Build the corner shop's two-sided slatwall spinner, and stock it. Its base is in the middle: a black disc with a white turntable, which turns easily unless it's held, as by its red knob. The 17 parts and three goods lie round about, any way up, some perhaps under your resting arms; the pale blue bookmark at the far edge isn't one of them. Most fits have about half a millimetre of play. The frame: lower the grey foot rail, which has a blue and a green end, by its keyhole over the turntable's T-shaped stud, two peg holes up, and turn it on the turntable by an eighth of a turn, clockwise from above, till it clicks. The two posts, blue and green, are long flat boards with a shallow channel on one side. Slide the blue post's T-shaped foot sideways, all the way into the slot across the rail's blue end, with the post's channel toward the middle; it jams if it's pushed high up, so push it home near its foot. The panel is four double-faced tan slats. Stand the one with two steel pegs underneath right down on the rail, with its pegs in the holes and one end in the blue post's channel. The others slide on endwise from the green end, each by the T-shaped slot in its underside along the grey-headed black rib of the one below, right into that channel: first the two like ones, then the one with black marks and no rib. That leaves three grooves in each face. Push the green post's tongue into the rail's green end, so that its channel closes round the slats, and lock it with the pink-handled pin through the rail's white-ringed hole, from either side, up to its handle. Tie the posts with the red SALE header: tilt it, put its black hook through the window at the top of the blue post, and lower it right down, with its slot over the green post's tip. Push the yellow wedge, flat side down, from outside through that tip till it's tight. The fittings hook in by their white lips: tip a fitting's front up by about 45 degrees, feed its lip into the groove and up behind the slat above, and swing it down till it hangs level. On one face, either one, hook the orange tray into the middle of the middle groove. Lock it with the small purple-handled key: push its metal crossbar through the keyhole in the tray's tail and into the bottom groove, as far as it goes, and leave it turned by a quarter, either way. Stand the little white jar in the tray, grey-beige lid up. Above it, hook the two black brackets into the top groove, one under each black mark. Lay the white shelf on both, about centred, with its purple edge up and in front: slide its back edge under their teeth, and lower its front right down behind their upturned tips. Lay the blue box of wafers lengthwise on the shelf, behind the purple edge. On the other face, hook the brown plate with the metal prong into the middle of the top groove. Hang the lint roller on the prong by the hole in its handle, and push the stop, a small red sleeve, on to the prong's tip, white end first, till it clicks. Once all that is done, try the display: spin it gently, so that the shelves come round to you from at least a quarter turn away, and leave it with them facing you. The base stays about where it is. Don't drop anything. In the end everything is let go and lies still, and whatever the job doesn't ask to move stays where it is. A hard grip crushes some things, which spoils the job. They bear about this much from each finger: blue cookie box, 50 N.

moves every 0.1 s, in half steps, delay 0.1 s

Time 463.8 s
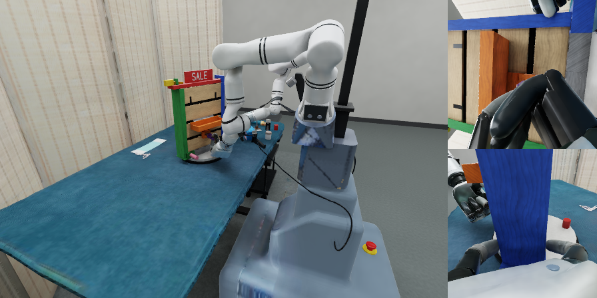C524 R492600532449525418416505554061e571524561 L485594496454471584484596525011e504506432

R504500480 L483500514
R503500482 L483500514
R503500482 L483500514
R504500480 L483500514
R504500480 L483500514
R503500482 L483500514
R503500482 L483500514
R504500480 L483500514
R504500480 L483500514
R503500482 L483500514
R503500482 L483500514
R504500480 L483500514
R502500486 L487500510
R502500490500498500500 L492500508
R501500494 L496500505500500500493
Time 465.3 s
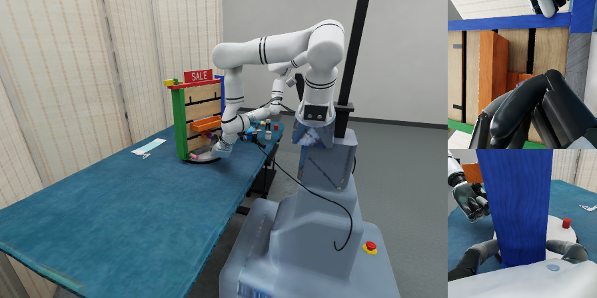C524 R492600532449525418416505554061e571524561 L485594496454471584484596525011e504506432

R501500498 L502500501
hold
hold
hold
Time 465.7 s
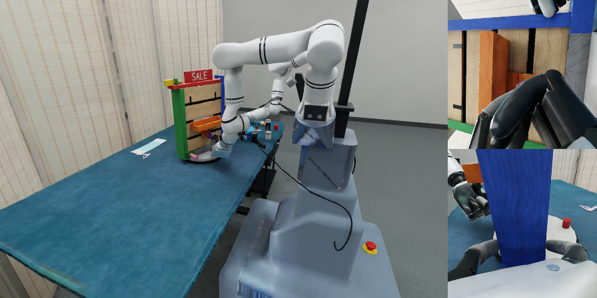C524 R492600532449525417416505553061e571524561 L485594496454471584484596525011e504506432

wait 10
L500500500499500497493
L500498500497500497493
L501498498495500496493
L501500498495500496493
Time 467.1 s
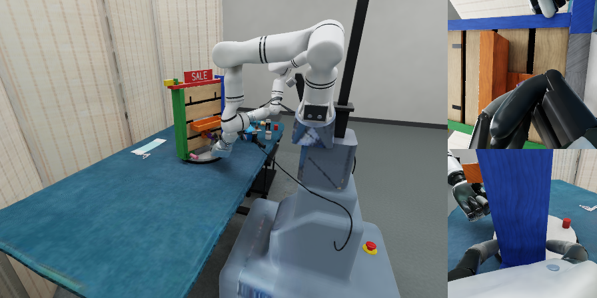C524 R492600532449525417416505553061e571524561 L485594496453472584485596523011e504504432

hold
hold
L500502500
L499500502
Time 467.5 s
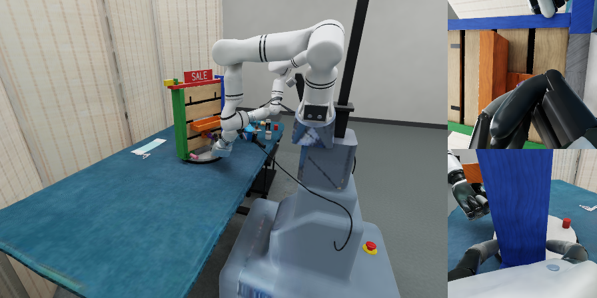C524 R492600532449525417416505553061e571524561 L485594496453474584486597522011e504503433

L497500503
L496500505
L496500505
L496500505
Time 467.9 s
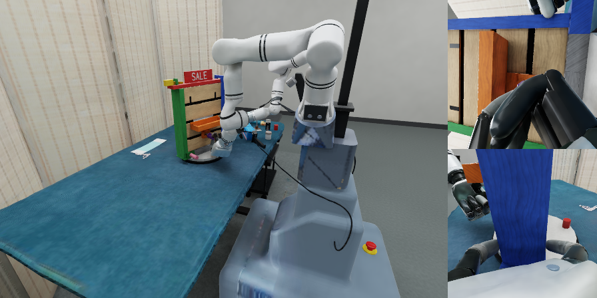C524 R492600532449525417416505553061e571524561 L485594496453475585487597522011e504503433

L496500505
L496500505
L496500505
L496500505
L496500505
L496500505
L496500505
L496500505
L497500503
L497500503
L496500505
L497498503
L499498502
L500496500501500503493
L501496498
L501496498
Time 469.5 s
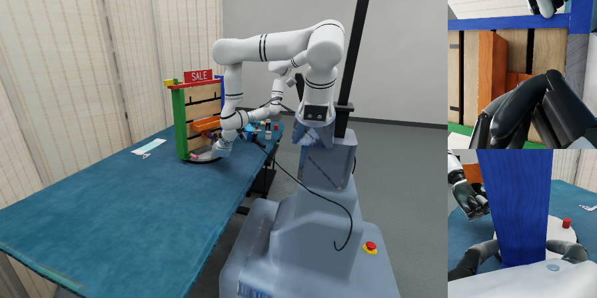C524 R492600532449525417416505553061e571524561 L485594496453475585486597522011e504503433

L500496500
L498496504
L496496505
L496496505
L493496506
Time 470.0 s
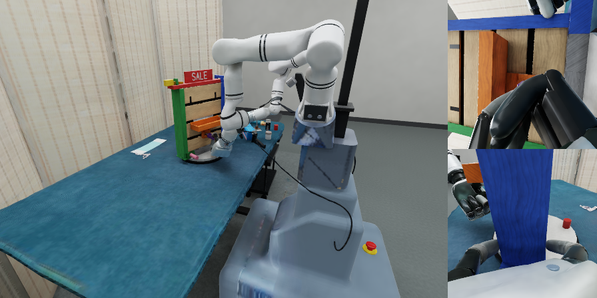C524 R492600532450525417415505553061e571524561 L485594496453474585486597522011e504503433

L493496506
L493496506
L493496506
L494496504
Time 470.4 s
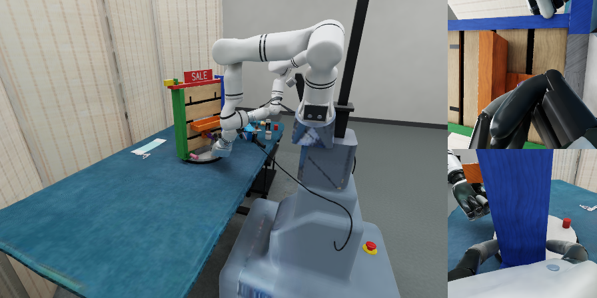C524 R492600532449525417416505553061e571524561 L485594496454475585486597522011e504503433

L494496504
L494496504
L494496504
L494496504
L494496504
L494496504
L494496504
L494496504
L494496504
L497496503
L499496502
L501498498
L503498497
L503498497
L503496497
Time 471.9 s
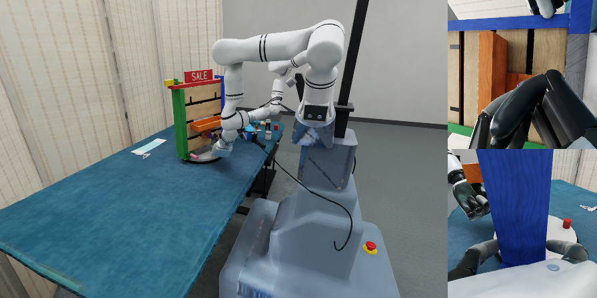C524 R492600532450525417415505553061e571524561 L485594496453474585486597522011e504503433

L503496499
hold
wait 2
L500496500
L499494502501498498494
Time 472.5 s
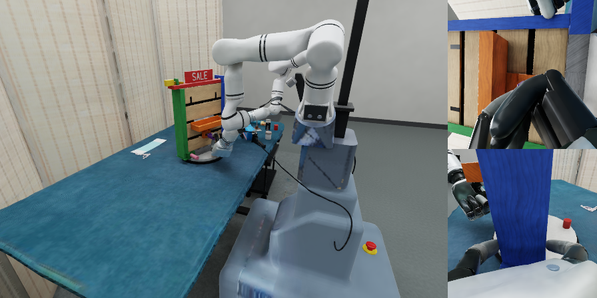C524 R492600531450525417415505553061e571524561 L486593496453474585486597522011e504503433

L498496504493498506494
L498500504486498513494
L498502504499500502494
L498504504512500488493
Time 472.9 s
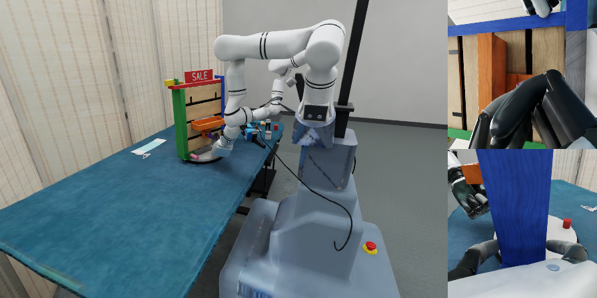C524 R492600531450525417415505553061e571524561 L486593496454476585482597517011e505501436

L498504504515500485493
L496502500518500484493
L494500499503500497493
L493500501488498512493
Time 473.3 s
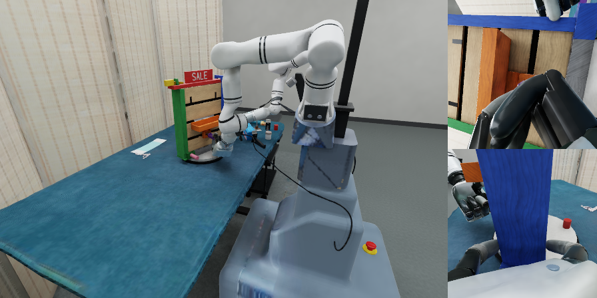C524 R492600531450525417415505553061e571524561 L486593496452472583491596527011e503504430

L493498501483496514493
L493496501482496516493
L493496501497498503493
L493496501512498488493
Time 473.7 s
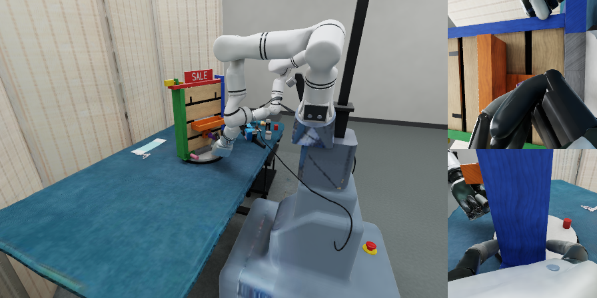C524 R492600531450525417415505553061e571524561 L486593496454476586482597517012e505501435

L493498501518500484493
L492500503518498484493
L492502503503498499493e501506503
L492504503488498512493
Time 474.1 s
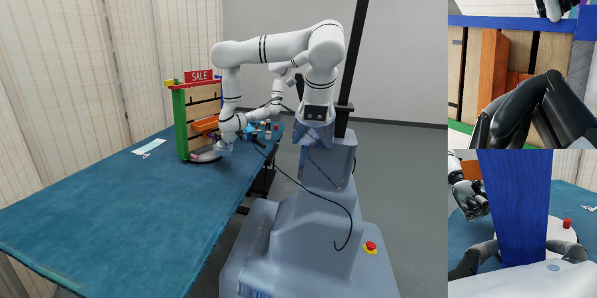C524 R492600531450525417415505553061e571524561 L486593496453473584491596526012e502504430

L492504503484496517493
L491502501484496517493
L489500500497496501493
L487500499512498488493
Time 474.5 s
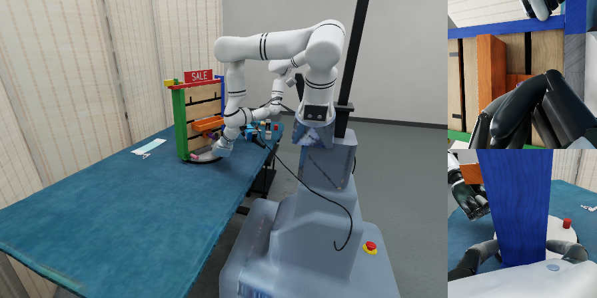C524 R492600531450525417415506553061e571524561 L486594497455476586482597518012e505502436

L487498499516498483493
L487494499515498485493
L488496502503496499493
L490500502490496513493
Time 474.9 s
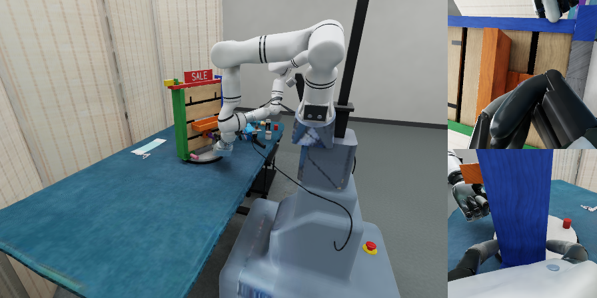C524 R492600531450525417415505553061e571524561 L486593496453473584491596526011e502504430

L490500502492496508493
L490498502
L491498501
L491498501
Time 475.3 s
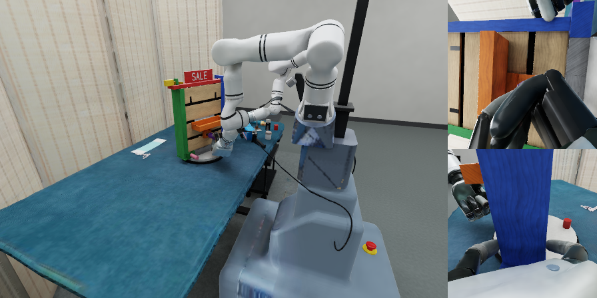C524 R492600531450525417415505553061e571524561 L486593497454474585487597522011e503503432

L489498500
L489498500
L491498501
L491500501
L491500501
L491498501
L491498501
L491498501
L491498501
L492496503498496506493
L494496504495496507493
L494494504503496499493
L491492505512498492493
L495496502506500496493
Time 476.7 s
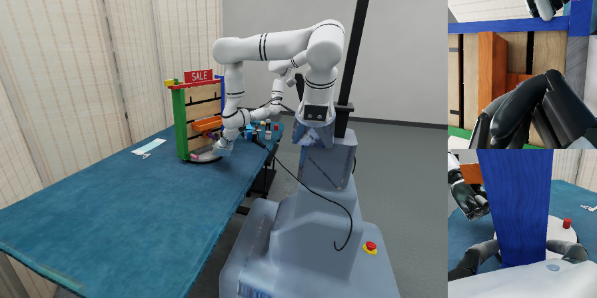C524 R492600531450525417415505553061e571524561 L486593497453475584487597521011e504502434

L497500501497500503493
L494498504495498507493
L491496505494498508493
L491494505504498500493
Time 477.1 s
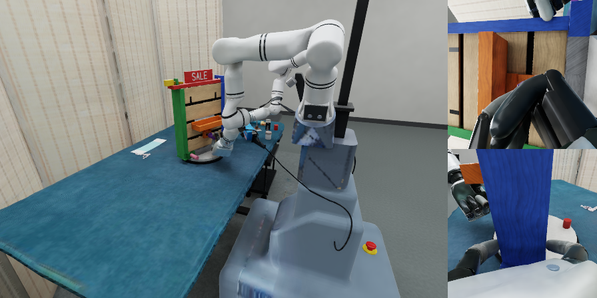C524 R492600531450525417415505553061e571524561 L486593497454475585485597520011e504502433

L489492504513498490493
L494496504506500496493
L497500503496500505493
L494498504495498507493
